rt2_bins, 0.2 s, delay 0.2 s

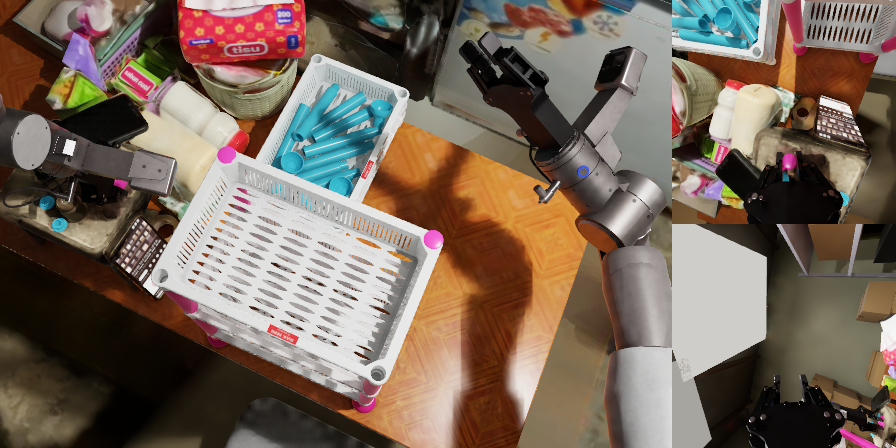R 603 51 441, 19 85 49, 19 45 -87, 29. L 372 451 174, 23 -7 -97, -96 -21 -21, 20. Camera 172 17 1018, 30 14 -94, 43 -90 0

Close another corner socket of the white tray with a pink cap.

0 128 128 128 128 128 128 148 128 128 135 128 128 128 255
